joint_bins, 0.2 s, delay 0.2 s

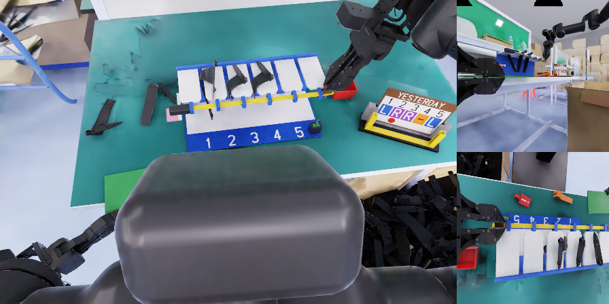R joints -93 -61 94 -81 -25 15 81, 529 -301 171, -3 34 -94, 100 8 0, 12. L joints 28 34 23 -87 -99 -65 52, 274 272 3, 62 -79 -1, -1 0 -100, 4. Camera 5 4 775, 50 -4 -87, -7 -100 0

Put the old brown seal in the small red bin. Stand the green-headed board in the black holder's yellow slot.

121 128 126 127 128 131 136 0 143 124 149 106 154 114 104 0
